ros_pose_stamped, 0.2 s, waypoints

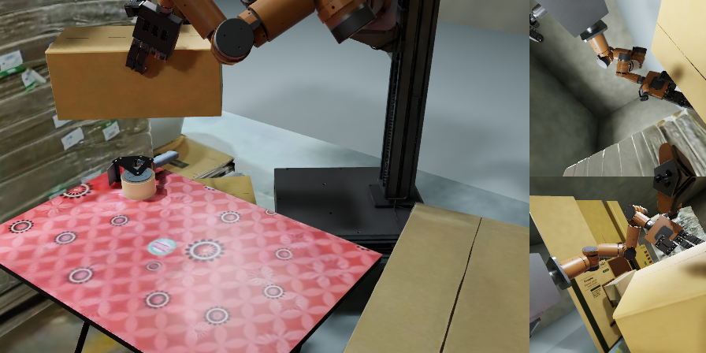R 651 -46 390, -20 97 13, -31 -18 93, 150, tips -93 -45 167, -190 -207 95, -165 -230 94, -37 -90 43, -19 -109 36. L 708 212 436, -3 -99 16, -22 -15 -96, 151, tips -97 46 167, -192 210 93, -166 233 92, -37 91 42, -18 109 35. Base. Camera 399 2155 946, -2 -87 -49, -100 2 0
right_pose: {position: {x: 0.6509, y: -0.0458, z: 0.3902}, orientation: {x: -0.177, y: 0.637, z: 0.748, w: 0.054}}
right_gripper: {position: 0.1500}
right_thumb: {thumb_x: -0.0932, thumb_y: -0.0451, thumb_z: 0.1673}
right_index: {index_x: -0.1904, index_y: -0.2068, index_z: 0.0954}
right_middle: {middle_x: -0.1654, middle_y: -0.2303, middle_z: 0.0939}
right_ring: {ring_x: -0.0371, ring_y: -0.0903, ring_z: 0.0428}
right_little: {little_x: -0.0185, little_y: -0.1089, little_z: 0.0358}
left_pose: {position: {x: 0.7082, y: 0.2124, z: 0.4360}, orientation: {x: 0.062, y: -0.645, z: 0.756, w: 0.092}}
left_gripper: {position: 0.1510}
left_thumb: {thumb_x: -0.0968, thumb_y: 0.0457, thumb_z: 0.1672}
left_index: {index_x: -0.1917, index_y: 0.2096, index_z: 0.0933}
left_middle: {middle_x: -0.1663, middle_y: 0.2327, middle_z: 0.0918}
left_ring: {ring_x: -0.0370, ring_y: 0.0906, ring_z: 0.0423}
left_little: {little_x: -0.0183, little_y: 0.1090, little_z: 0.0351}
base: {forward: 0.0000, left: 0.0000, turn_left: 0.000}

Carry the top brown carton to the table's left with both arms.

right_pose: {position: {x: 0.6509, y: -0.0458, z: 0.3902}, orientation: {x: -0.178, y: 0.637, z: 0.748, w: 0.054}}
right_thumb: {thumb_x: -0.0939, thumb_y: -0.0456, thumb_z: 0.1671}
right_index: {index_x: -0.1904, index_y: -0.2068, index_z: 0.0955}
right_middle: {middle_x: -0.1656, middle_y: -0.2306, middle_z: 0.0938}
right_ring: {ring_x: -0.0376, ring_y: -0.0906, ring_z: 0.0420}
right_little: {little_x: -0.0187, little_y: -0.1091, little_z: 0.0355}
left_pose: {position: {x: 0.7083, y: 0.2125, z: 0.4361}, orientation: {x: 0.062, y: -0.645, z: 0.756, w: 0.092}}
left_thumb: {thumb_x: -0.0961, thumb_y: 0.0458, thumb_z: 0.1671}
left_index: {index_x: -0.1917, index_y: 0.2097, index_z: 0.0933}
left_middle: {middle_x: -0.1665, middle_y: 0.2328, middle_z: 0.0917}
left_ring: {ring_x: -0.0374, ring_y: 0.0908, ring_z: 0.0418}
left_little: {little_x: -0.0187, little_y: 0.1093, little_z: 0.0343}
base: {forward: -0.0027, left: 0.0094, turn_left: 0.019}
